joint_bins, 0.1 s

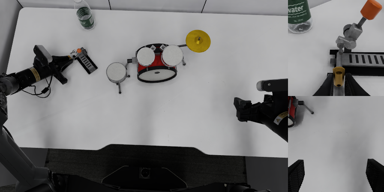R joints 10 60 -55 0 55 0, 268 -265 274, 56 11 -82, 16 -99 -2, 76. L joints 26 132 -67 87 -60 -30, 459 342 29, 64 -62 -45, -71 -71 -1, 12. Camera 100 16 864, 27 2 -96, 6 -100 0

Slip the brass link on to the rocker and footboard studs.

128 128 128 128 128 128 194 127 128 128 128 128 128 0
